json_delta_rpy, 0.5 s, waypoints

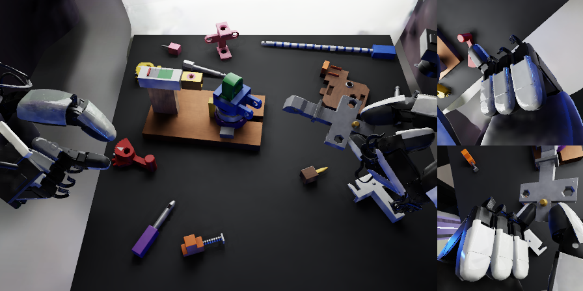R 394 -131 106, 68 30 -67, 71 -50 49, 16, tips 40 92 66, 43 51 71, 23 74 4, 38 72 -9, 49 71 -26. L 388 185 102, 46 -80 -39, -16 36 -92, 34, tips 33 -102 75, 34 -41 77, 17 -76 7, 31 -76 -4, 42 -80 -24. Camera 138 46 463, 56 0 -83, -4 -100 -3

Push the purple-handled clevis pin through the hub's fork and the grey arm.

{"right": {"position": {"x": -0.1, "y": 0.1, "z": 0.0}, "grip": 0.00, "thumb": {"thumb_x": 0.0, "thumb_y": 0.1, "thumb_z": 0.0}}, "left": {"position": {"x": -54.7, "y": -30.7, "z": 18.5}, "rotation": {"roll": -14.5, "pitch": 25.2, "yaw": 12.3}, "grip": 0.33, "thumb": {"thumb_x": 0.0, "thumb_y": -0.2, "thumb_z": 0.1}, "index": {"index_x": 0.0, "index_y": 0.2, "index_z": 0.0}}}
